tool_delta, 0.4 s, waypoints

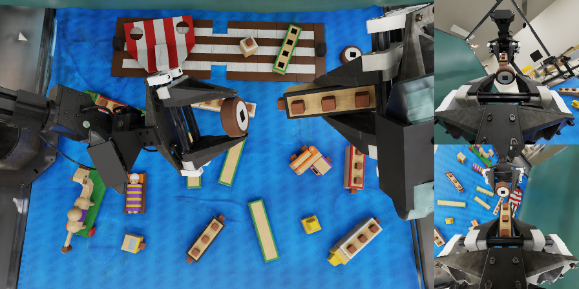R 127 317 121, -57 75 33, -26 -54 80, 31. L 18 378 116, 89 -45 -1, 27 55 -79, 51. Camera 678, 0 98 20, 100 0 0

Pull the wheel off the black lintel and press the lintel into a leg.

R419508580504469458469 L482453408478464531459
